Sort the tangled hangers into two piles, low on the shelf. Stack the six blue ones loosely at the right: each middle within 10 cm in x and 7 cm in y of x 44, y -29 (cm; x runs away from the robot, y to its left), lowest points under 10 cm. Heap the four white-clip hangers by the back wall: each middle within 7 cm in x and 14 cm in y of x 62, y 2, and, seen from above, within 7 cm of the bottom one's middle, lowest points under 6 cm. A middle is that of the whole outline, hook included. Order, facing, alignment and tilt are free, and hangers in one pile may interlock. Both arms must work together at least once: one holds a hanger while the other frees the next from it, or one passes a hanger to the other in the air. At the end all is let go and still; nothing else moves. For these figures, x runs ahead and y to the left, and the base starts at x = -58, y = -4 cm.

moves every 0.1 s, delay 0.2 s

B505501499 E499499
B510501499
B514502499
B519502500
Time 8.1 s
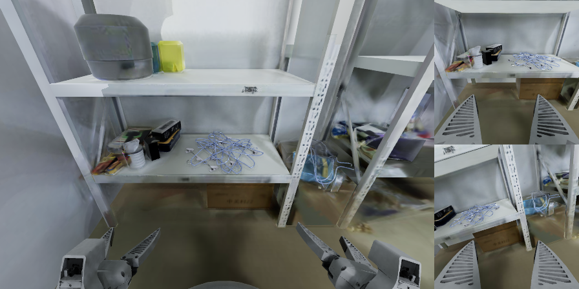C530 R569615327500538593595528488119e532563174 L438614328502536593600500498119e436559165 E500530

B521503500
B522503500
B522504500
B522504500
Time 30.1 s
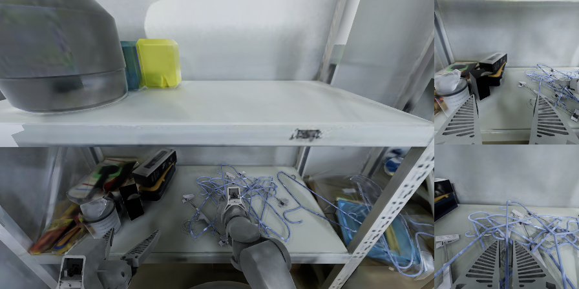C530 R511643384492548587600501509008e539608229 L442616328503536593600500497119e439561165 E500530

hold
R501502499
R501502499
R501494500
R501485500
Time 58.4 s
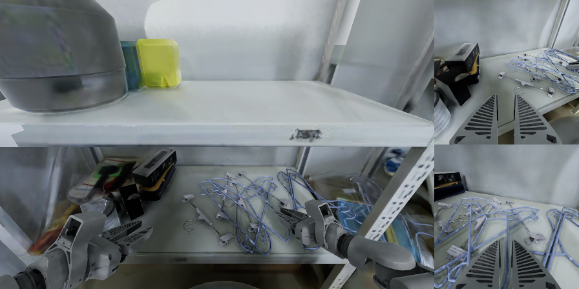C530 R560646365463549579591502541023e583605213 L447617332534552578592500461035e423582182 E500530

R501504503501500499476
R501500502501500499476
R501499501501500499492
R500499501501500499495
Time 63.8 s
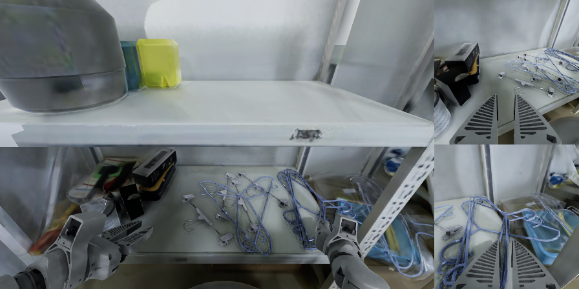C530 R602646353537549579591499458023e548603205 L447617332534552578592500461035e423582182 E500530

R478483503501493500500
R461491509500487500500
R447496516500482501500
R436498520500478501500
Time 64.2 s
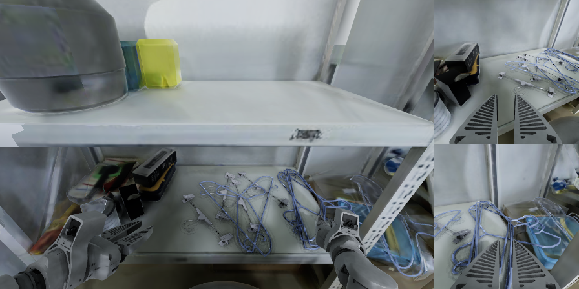C530 R594639354530549582594499466023e551603204 L447617332534552578592500461035e423582182 E500530

R430498522500475500500
R427498523501474500500
R428500523501475500500
R432499522500476500500
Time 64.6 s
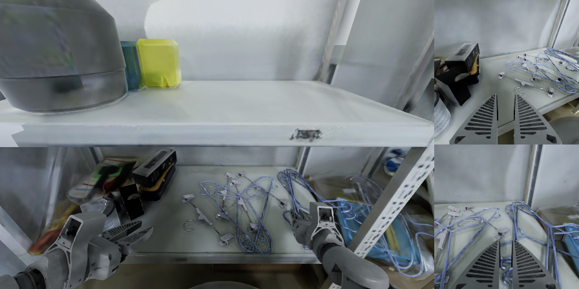C530 R567639363501548587600500499023e561605207 L447617332534552578592500461035e423582182 E500530

R436498522500477500500
R453499517501483499500
R469499512501489499500
R485499507500494500500
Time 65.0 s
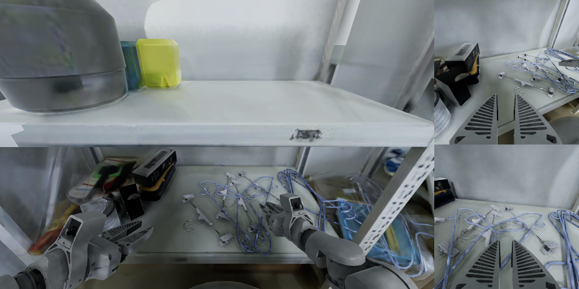C530 R541637373474548584596501530023e571607220 L447616334533552579592500462035e423581185 E500530

R494499503
hold
hold
hold
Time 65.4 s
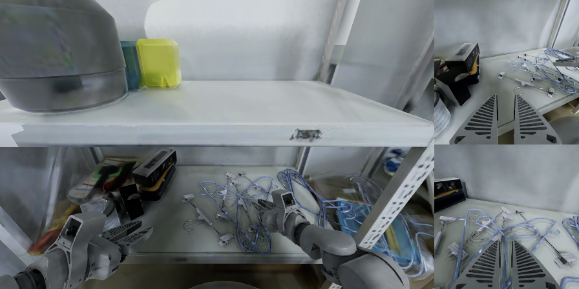C530 R539638372471548583594500533023e573610220 L447617332534552578592500461035e423582182 E500530

R498511503
R496520505
R496522506
R498521506500499500500
R498515505
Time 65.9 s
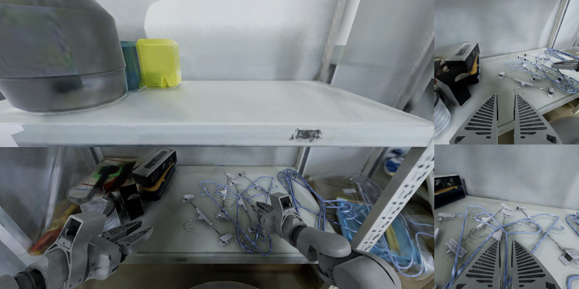C530 R538645373470549582594501533023e573610220 L447617332534552578592500461035e423582182 E500530

R499510504
R499504503501500499476
R499501502501500499476
R499498502501500500492
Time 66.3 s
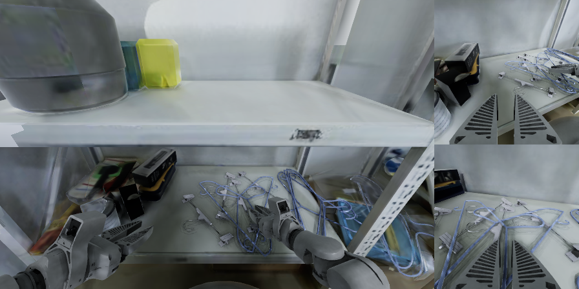C530 R537650374470549582594502534008e573610221 L447617332534552578592500461035e423582182 E500530

R500498502501500500495
R500498502501500499495
R500499501501500499495
R500490501
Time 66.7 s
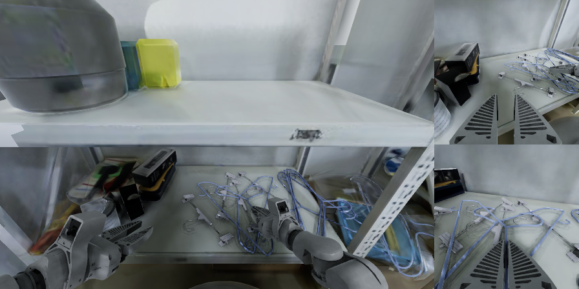C530 R537650374470549582594501534005e573610221 L447617332534552578592500461035e423582182 E500530

R500482501
R500475502
R500473502
R500481502
R499490502
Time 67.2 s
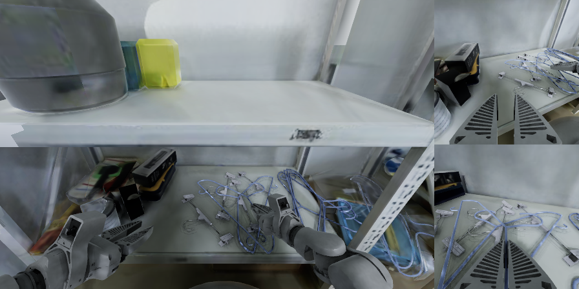C530 R537644374470549582594500534005e573610222 L447617332534552578592500461035e423582182 E500530

R499495502
R499495501
R499496501
R499496501
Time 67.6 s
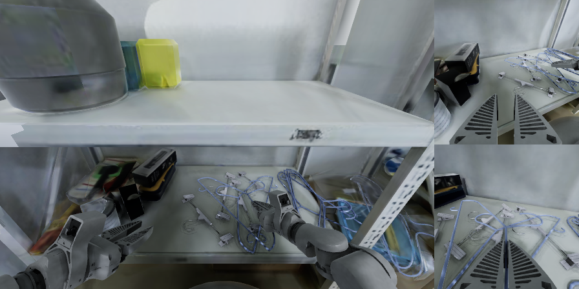C530 R537642374470549582594500534005e573610222 L447617332534552578592500461035e423582182 E500530

R499496501
R499496501
R499497501
R499496501
R499497501
R499497501
R500497501
R500497501
R499497501
R499498501
R500498501
R500497501
R509497499500504501495
R519497498500508501495
R537498494500516500495
R553498492499522500495
R566498489499527500495
